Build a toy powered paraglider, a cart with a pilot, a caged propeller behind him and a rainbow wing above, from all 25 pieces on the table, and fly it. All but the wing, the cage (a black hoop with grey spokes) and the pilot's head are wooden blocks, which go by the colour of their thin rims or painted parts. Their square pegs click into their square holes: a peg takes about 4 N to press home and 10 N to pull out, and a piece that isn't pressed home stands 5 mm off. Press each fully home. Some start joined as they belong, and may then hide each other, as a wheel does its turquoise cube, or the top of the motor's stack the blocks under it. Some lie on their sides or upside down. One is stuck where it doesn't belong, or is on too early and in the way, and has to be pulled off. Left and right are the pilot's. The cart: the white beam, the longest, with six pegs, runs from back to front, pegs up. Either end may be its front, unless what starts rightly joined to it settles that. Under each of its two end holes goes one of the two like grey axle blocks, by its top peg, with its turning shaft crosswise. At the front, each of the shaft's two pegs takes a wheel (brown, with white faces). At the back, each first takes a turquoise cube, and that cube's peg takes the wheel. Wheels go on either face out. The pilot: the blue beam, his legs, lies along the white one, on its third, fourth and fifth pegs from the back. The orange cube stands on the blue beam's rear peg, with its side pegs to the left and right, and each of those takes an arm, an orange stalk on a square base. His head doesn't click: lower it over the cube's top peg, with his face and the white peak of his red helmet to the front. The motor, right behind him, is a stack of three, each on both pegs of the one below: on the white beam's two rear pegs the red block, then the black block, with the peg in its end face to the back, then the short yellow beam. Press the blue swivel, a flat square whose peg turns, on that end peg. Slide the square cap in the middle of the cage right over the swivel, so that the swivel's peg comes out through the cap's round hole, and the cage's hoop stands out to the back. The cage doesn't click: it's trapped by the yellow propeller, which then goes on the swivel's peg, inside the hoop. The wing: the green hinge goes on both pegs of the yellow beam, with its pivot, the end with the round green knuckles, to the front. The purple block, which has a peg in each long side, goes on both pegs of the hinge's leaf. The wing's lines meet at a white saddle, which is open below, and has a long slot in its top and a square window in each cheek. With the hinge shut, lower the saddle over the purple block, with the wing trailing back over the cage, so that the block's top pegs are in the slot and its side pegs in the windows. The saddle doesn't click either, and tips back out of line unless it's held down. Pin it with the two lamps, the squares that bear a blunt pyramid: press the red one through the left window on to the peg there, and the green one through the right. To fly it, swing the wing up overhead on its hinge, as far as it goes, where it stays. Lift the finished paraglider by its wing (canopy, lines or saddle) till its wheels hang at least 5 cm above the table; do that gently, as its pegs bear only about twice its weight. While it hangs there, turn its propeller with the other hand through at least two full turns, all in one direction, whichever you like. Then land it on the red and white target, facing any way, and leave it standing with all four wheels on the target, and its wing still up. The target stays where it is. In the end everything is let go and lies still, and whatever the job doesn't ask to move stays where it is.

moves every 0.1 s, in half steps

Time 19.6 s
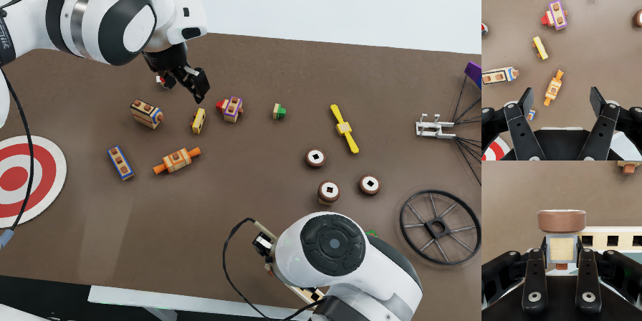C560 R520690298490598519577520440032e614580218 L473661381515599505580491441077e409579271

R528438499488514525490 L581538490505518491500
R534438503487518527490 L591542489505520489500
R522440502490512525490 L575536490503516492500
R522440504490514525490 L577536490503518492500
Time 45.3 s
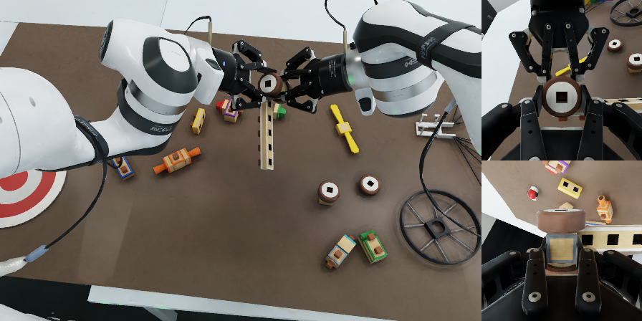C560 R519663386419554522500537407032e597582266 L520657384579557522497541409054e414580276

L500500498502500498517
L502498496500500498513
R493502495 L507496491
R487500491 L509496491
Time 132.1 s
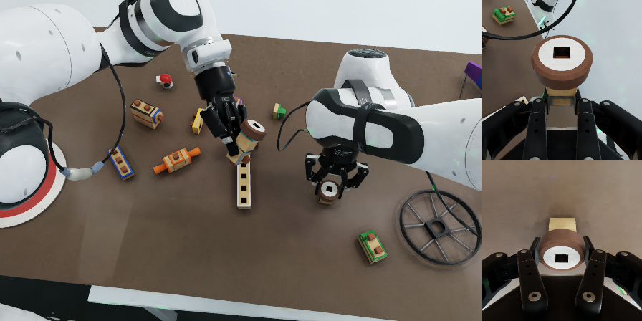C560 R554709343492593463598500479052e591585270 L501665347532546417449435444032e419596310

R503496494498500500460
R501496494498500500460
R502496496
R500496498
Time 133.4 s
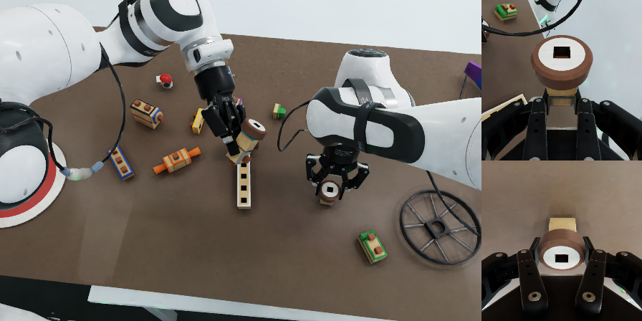C560 R554709343492592462598500479052e591585270 L501665347532546417454431444032e419596310

L494484501475476531490
L494480499471474533490
L496476496469472533490
L498476496467472533490
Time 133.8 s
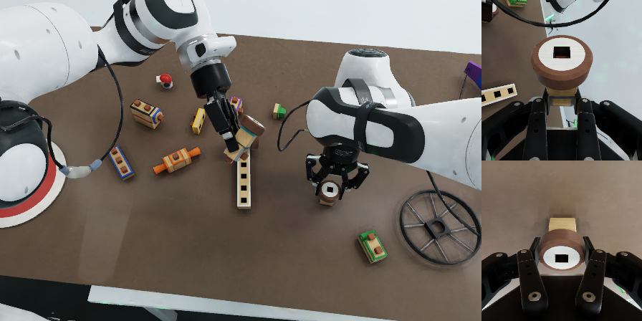C560 R554709343492592462598500479052e591585270 L500664348534544417478418448032e419596310

L497478494465474532490
L497478494465474532490
L497480492465474532490
L497480494465474534490
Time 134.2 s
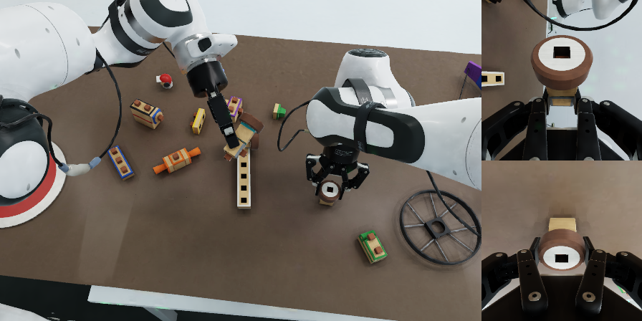C560 R554709343492592462598500479052e591585270 L499663349537540416499410457032e418596310

L495480492463474534490
L495480490463476534490
L495480490463476534490
L495480490463476534490
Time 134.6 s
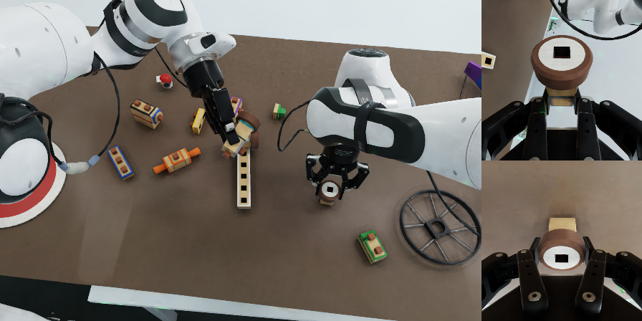C560 R554709343492592462598500479052e591585270 L498661349540534415525407474032e418597311

L495480492461476532490
L493480493461476532490
L493480493461478532490
R502476498 L493480493461478534490
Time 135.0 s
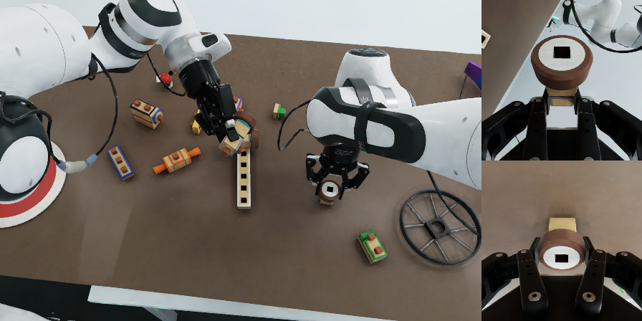C560 R554708343492592462598500479052e592585270 L497660349543529415545411493032e417597311

R502450498 L493478493461480534490
R502422500 L493480493463482530490
R504402502 L493480493466484525490
R508400503504502496490 L493482493468484521490
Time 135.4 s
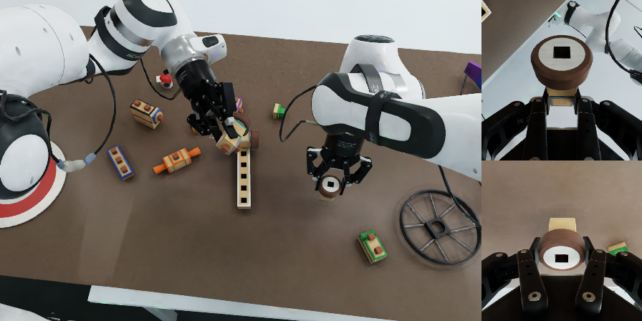C560 R552698342489591461598504480052e595583267 L496659349546525414561421509032e417597312

R513400505503514488490 L493482493466484524490
R515404507502526482490 L493480495464484526490
R515432507502526482490 L493482495470486519490
R507434509501532486490 L493482495468486521490
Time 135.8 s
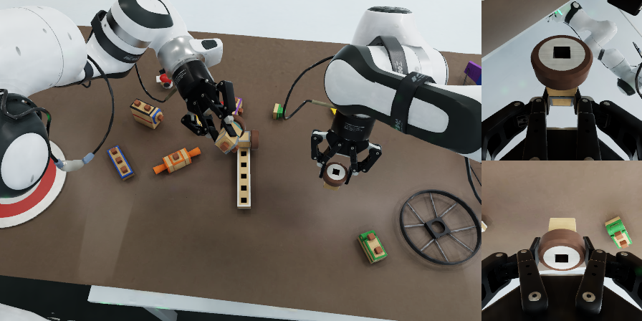C560 R552683342487592462595501470052e600580262 L496658350548521415570433523032e417597312

R501432510501538492490 L491480495466486525490
R501448510501532494490 L493482495472488517490
R491440509500534504490 L494482497470488519490
R479432506497538512490 L492482497466486524490
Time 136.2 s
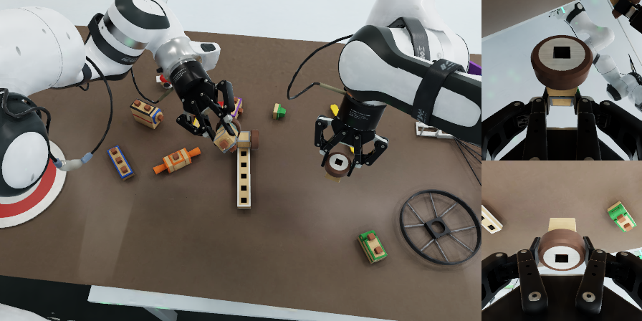C560 R551674342481592465590502456052e604579259 L495658350549518415577447534032e416597312

R481446506497532510490 L494482497470488517490
R477440506498532516490 L492482497468488519490
R467434507496534522490 L490482497464488522490
R473450507496528517490 L492482497472490517490
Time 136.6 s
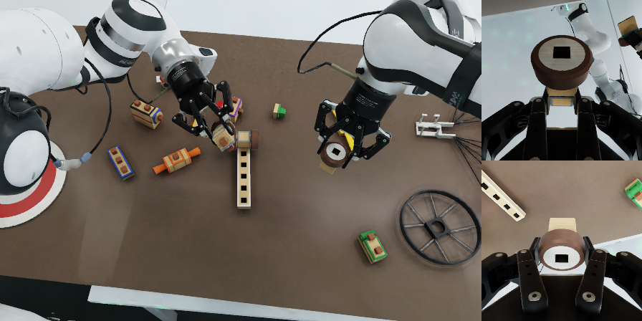C560 R547665343469589467583509445052e608578256 L494657350551514415582461542032e416597313

R469444507496530520490 L490484499468488519490
R461440508494532525490 L490482499464488522490
R467456507496526520490 L492482497470490517490
R465452512496528522490 L492484499468490517490
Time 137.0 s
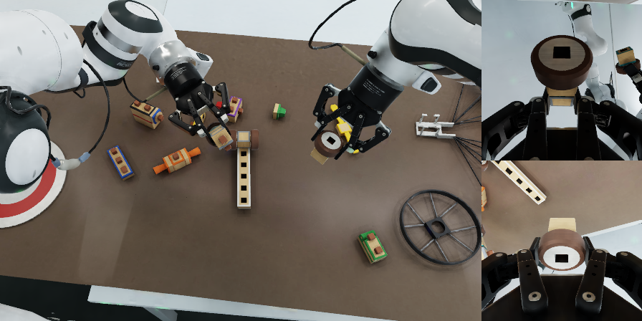C560 R541654343453583470574518435052e612578252 L493657350552510415584479550032e416598313

R457446512495532527490 L494486501464490522490
R465462512496528520490 L496486500469490515490
R459460510494528525490 L498484500468490517490
R453454509493530529490 L502482498464490522490
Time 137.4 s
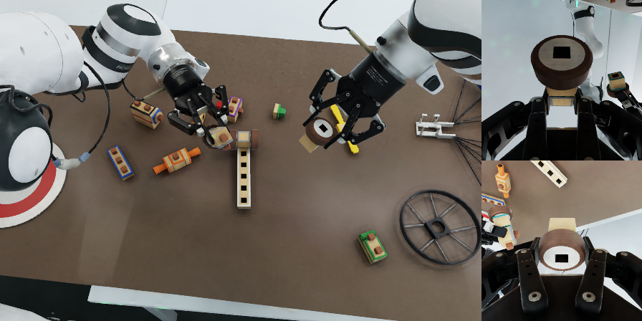C560 R536647344441576474565525428052e614578250 L493657351554507416584494553032e416598314

R461468508494526523490 L502480498470492517490
R457466508492528525490 L504480498468492519490
R444460508493530529490 L506480497464492522490
R452472505492524523490 L504480496469492515490
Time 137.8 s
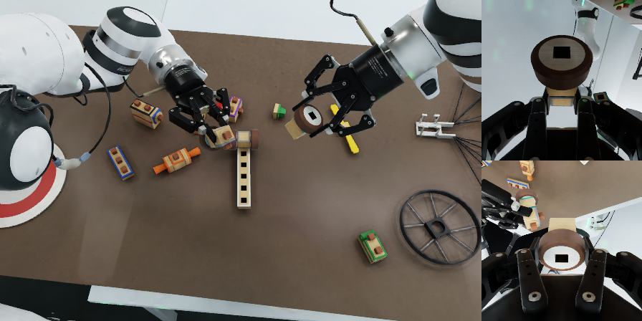C560 R528638346425563480550534420052e616578248 L494656351555503417582515555032e416599314

R442474504492524525490e508500483 L504482496466492518490
R428474505491526529490 L504480496462492522490
R442486506492522523490 L504480496470492517490
R444504508492520521490 L504480496468494517490
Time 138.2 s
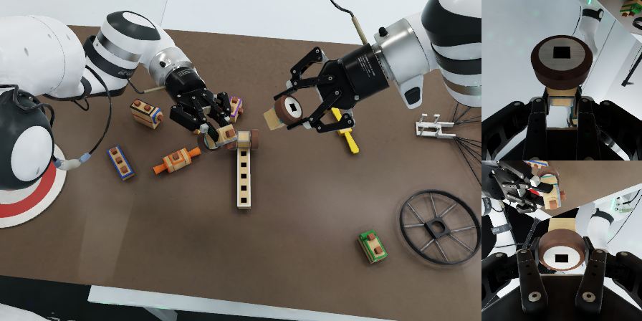C560 R519632347415551485537537415052e617578246 L494655351557499418578533554032e416599315

R449516509492518519490 L504480496468494517490
R451520511494518519490 L504480496469494515490
R455534509497512510490 L506480495468494517490
R461540508498508504490 L506480495470496517490
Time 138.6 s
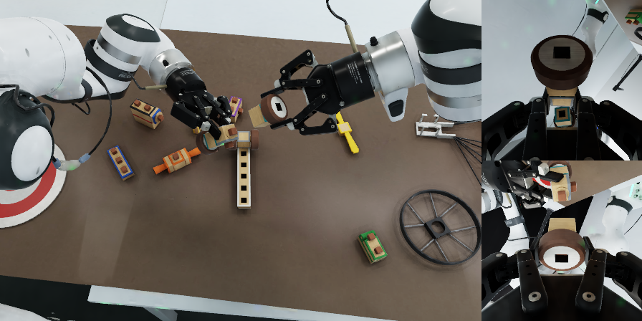C560 R513632347410542489528537412052e616578246 L495654351558496419572548550032e416599315

R467542509 L506480495469496515490
R471540515 L504482496475496511490
R478538516 L508480495480496504490
R482534518 L510478495486496499490
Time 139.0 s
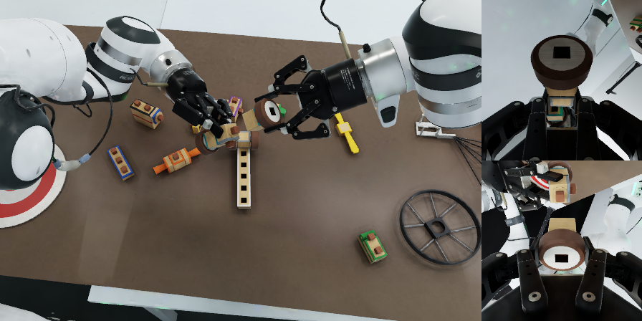C560 R511633346409541490527537411052e616578247 L496654351559493420568558545032e416599315

R484532518 L514474495488496499490
R486528518 L516472494490496499490
R486528518 L514472495490496497490
R486528518 L510474495492496497490
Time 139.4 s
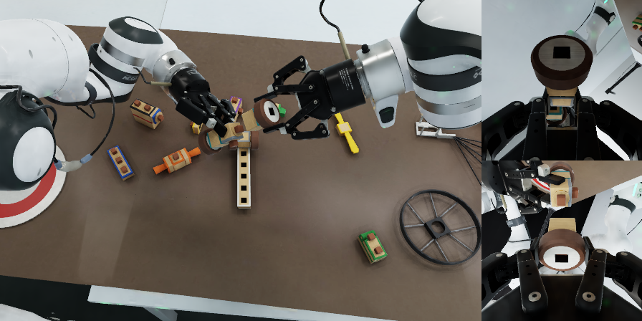C560 R510634347410541490527537411052e615578247 L498652351559492420567560544032e416599315

R487526513 L506476495494496497490
R491520509 L504478496494496497490
R497508506 L502478498494496497490
R501498506 L502478498494496497490
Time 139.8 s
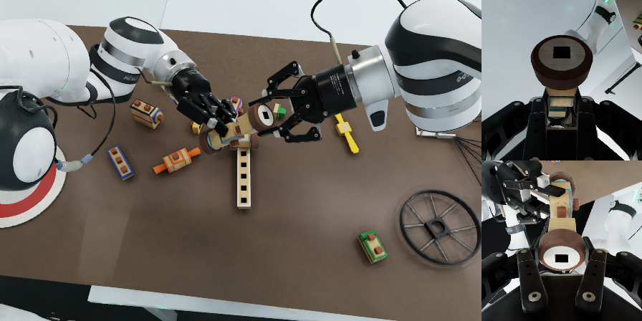C560 R508638348410543491527537411052e614578249 L498652350559492420567560543032e417599315

R504492504 L502478496496496496490
R502490504 L500482496496496496490
R500492500 L497488494
R500494496 L497492494
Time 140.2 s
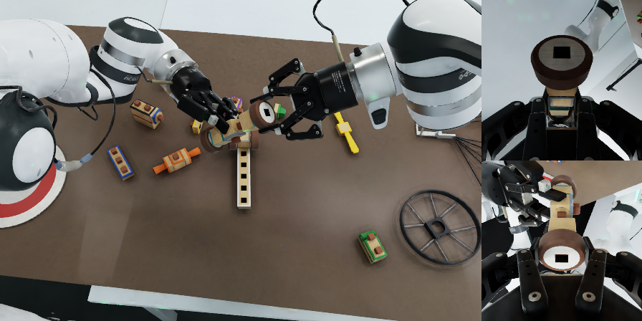C560 R509638349410543492526537411052e614578249 L499650351560489421568560543032e416599314

R500496496 L497496494
R500498496 L498498496
R502498496
R502498496
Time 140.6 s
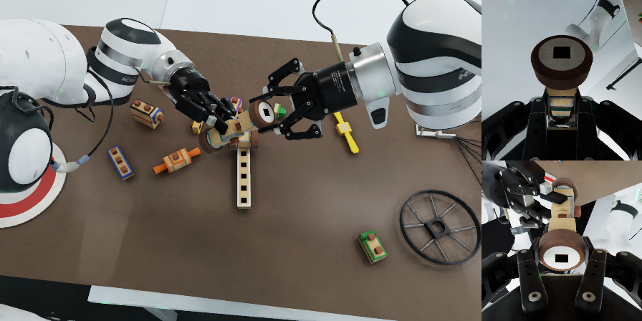C560 R508637349410543492526537411052e614578249 L498649350560489421567560543032e416598313

R502498496
R502498496 L502504502
R502498496 L502504502
L502504502
L502502502
L502502502
L502502502
L502502502
L502502502
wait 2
L504498498
L506494495500498500490
L506494495
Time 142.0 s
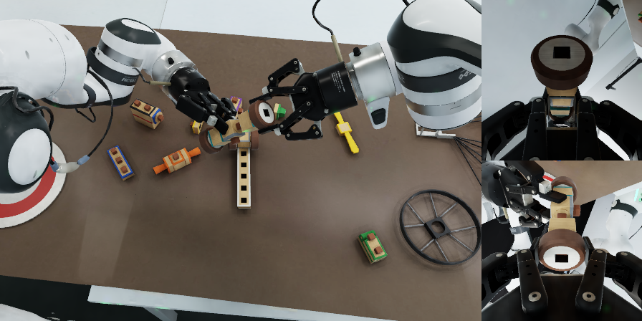C560 R508637349410543491526537411052e614578249 L498649350561489421567560543032e416598313

L504496496
L501496494
L501494494
L501494494
L501494494
L501494494
L501494494
L501494494
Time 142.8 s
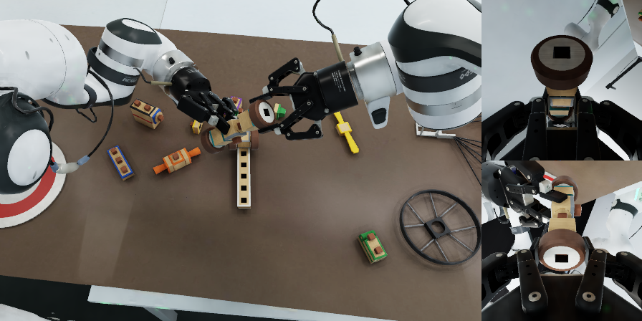C560 R508637348410542491526537411052e614578249 L499649350561489422567560544032e416597313

L502494496
L502496498
hold
hold
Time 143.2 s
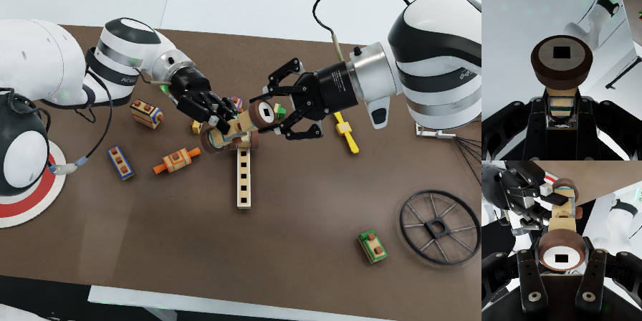C560 R508637348410542491526537411052e614578249 L499648349562489422567560544032e416597312

L502500502
L502498502
hold
hold
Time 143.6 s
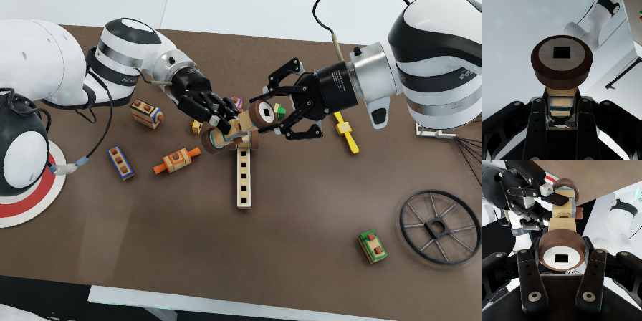C560 R508637348410542491526537411052e614578249 L500648349562489422567560544032e416597312

L502500502
hold
L502498502
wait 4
L504496502
L506494501
L506492501
L508492501
L506492501
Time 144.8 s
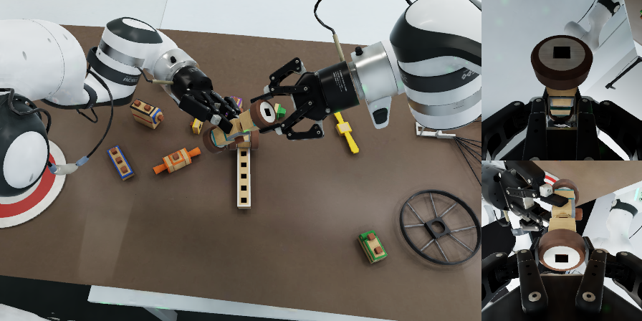C560 R509637348410542491526537411052e614578249 L500647349562489422567561544032e416597312

R498504500 L506494499
R498504500 L506494499
R498504500 L506494499
R498504500 L506494499
R498504500 L506494499
R498504500 L506494499
R496504500 L506494499
R496504500 L504494500
R496504498 L500498500
R496504498 L494504501
R496506498 L490506501
R496506498 L486510501
R496506498 L482514502498502500490
R496504498 L478518502
R496504498 L478518502
R496504500 L478518502
R496504500 L480518502
R496502500 L480518502
R496502502 L480516502
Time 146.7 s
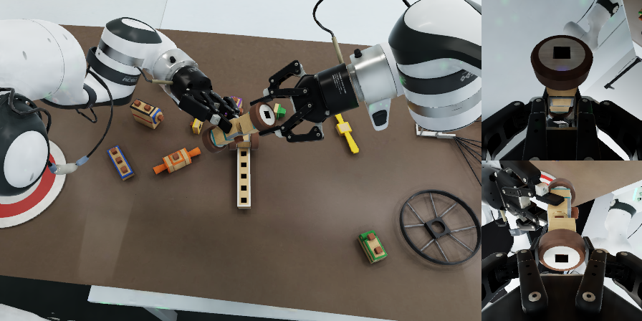C560 R509638347410543490527536411052e614578248 L500648350562489422566561544032e416597312

R499498506 L482512500
R503494512 L486510497
R503492514 L491510495
R503494514 L495508494
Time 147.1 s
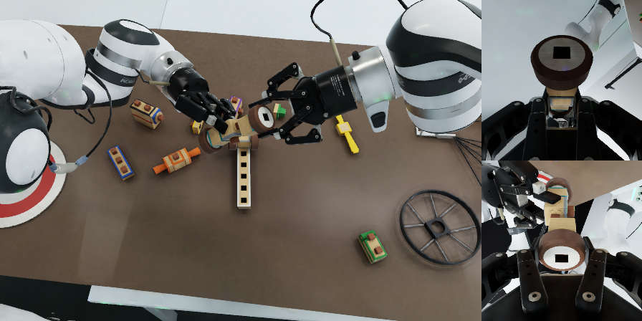C560 R508638347410543490527536411052e614578248 L498649350561488422566562542032e416597313

R503492514 L498504496
R503494512
R501494508
R498498504
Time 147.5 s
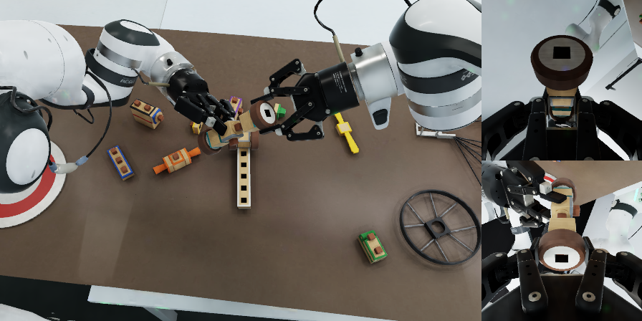C560 R509637348410543491526537411052e614578248 L498649349561488422567561543032e416598313

hold
hold
hold
hold
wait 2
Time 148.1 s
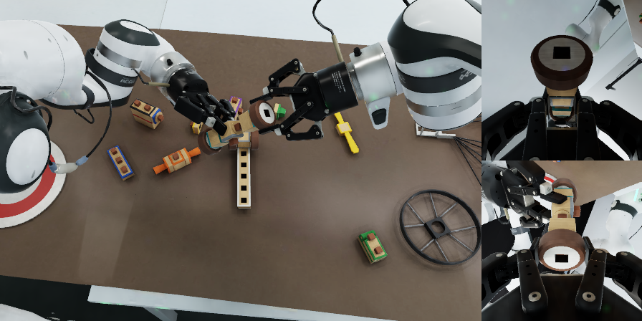C560 R509637348410543491526537411052e614578249 L498649350561488422567561543032e416598313

hold
L506496499
L510494499
L510494499
L510494499
L508494499
L506496499
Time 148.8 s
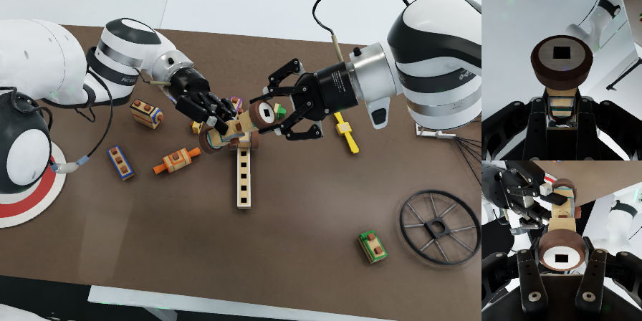C560 R509637349410543491526537411052e614578249 L498649349560489421567560543032e416598313

L506496499
L506494499
L508494499
L508494501
L506494501
L506494501
L506494501
L506494501
L506494503
L506492503
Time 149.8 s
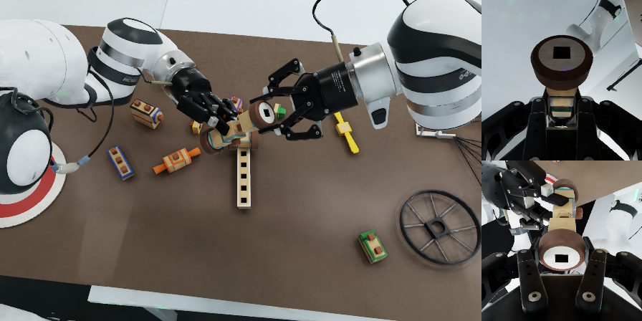C560 R509637349410543491526537411052e614578249 L499649349560489421567561542032e416598313

L506492503
L506494503
L504496502
L504498500
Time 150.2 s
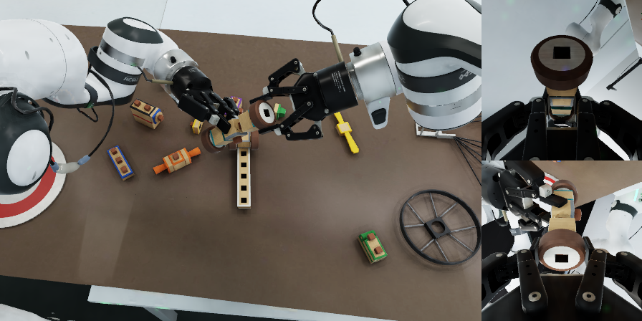C560 R509637349410543491526537411052e614578249 L499648349560488421567561542032e416598313

hold
hold
L502498498
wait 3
L504496498
L506494497
L508492497
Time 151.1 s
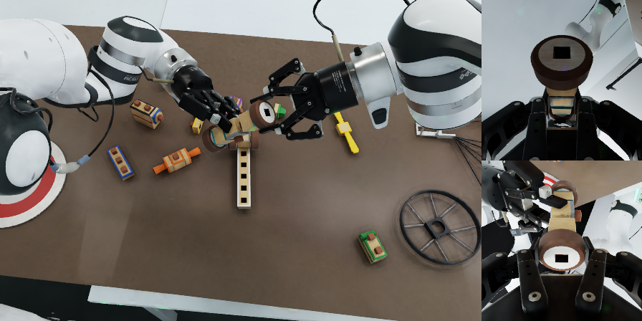C560 R509637349410543491526537411052e614578249 L500647349561488421567561543032e416597312

L508492497
L506496499
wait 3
R496504498 L508492499
R494508497 L514486499502500498490
R490512497 L520478496
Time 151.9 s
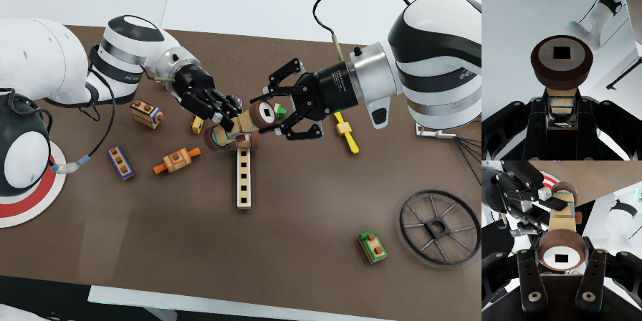C560 R509637349410543491526537411052e614578249 L501646349561488421567561543032e416597312

R487518495 L526472495
R483522496 L528470495
R481528494500500498490 L531466493
R479528494 L531466493
